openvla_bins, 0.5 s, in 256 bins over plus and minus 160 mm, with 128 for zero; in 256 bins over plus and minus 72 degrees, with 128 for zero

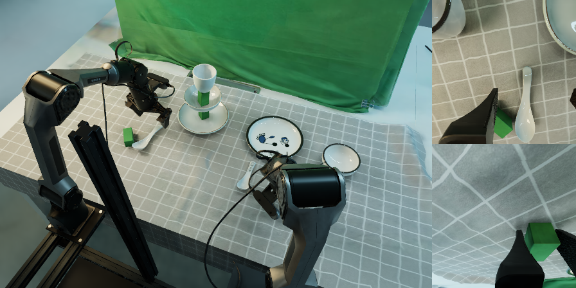R 217 144 979, 34 38 86, -59 -63 51, 43. L -206 -86 1095, 9 51 85, 85 40 -33, 99. Camera 875, 0 -62 -78

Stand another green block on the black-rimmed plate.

128 125 124 128 128 128 0 128 128 128 128 128 128 254
